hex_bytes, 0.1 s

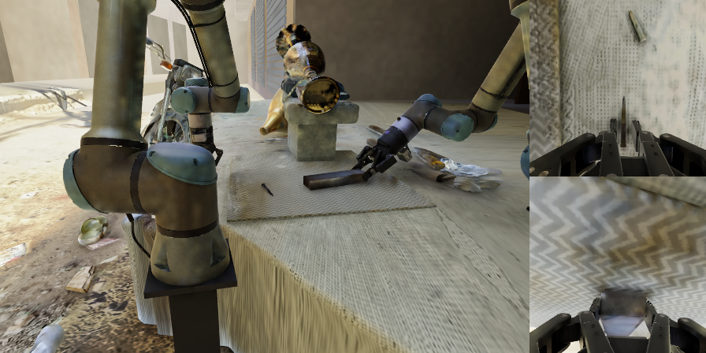R 297 322 994, -71 67 -23, 30 0 -95, 57. L -207 359 1104, 3 100 0, -99 3 -10, 22. Camera 369, 0 31 95, 100 0 0

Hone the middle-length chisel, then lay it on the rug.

800800800800800800CCD7FE800808800800800C2A
